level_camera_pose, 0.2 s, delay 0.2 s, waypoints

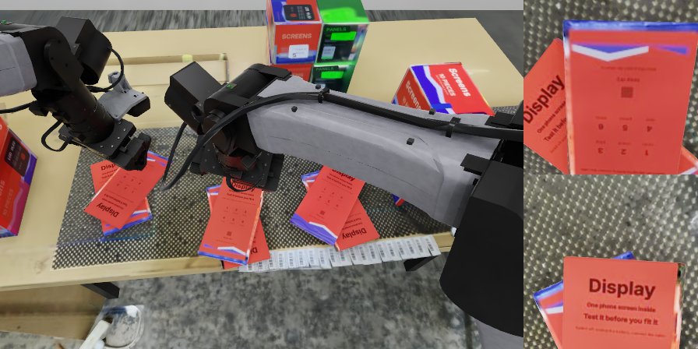R -33 466 303, -4 94 34, 97 12 -20, 94. L -251 466 338, 2 99 16, 90 4 -42, 94. Camera 555, 2 84 54, 100 -2 0
R492616326496594534597512480094 L437616335502599516590504458094

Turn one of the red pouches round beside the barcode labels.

R492617325497595532597510480094 L437617334502599514590504457094
